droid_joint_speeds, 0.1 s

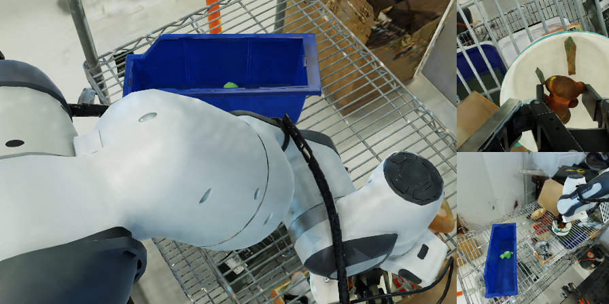R joints -5 50 -3 -96 3 145 8, 654 -88 35, -2 0 -100, 29 96 0, 45. Camera 341 -244 931, 24 44 -86, 88 -48 0

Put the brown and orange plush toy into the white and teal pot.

[0.00, 0.00, 0.00, -0.01, 0.00, 0.00, 0.00, 0.94]
